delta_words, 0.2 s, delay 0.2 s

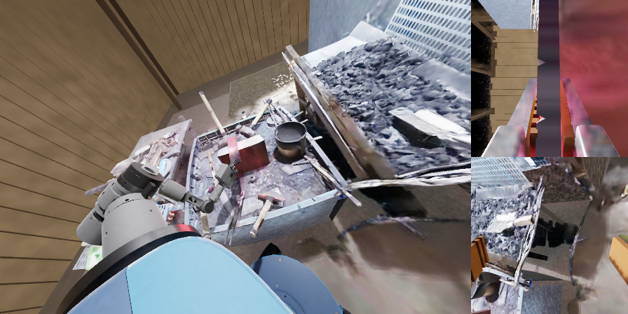R 511 144 -238, 52 62 58, 27 53 -80, 68. L -219 575 492, 48 1 88, 0 100 0, 7. Base. Head 47 58. Camera 833, -27 71 65, 94 35 0

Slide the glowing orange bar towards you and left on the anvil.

R right 0 L right 0 tipaway 0 open 28 B500500500 E500500
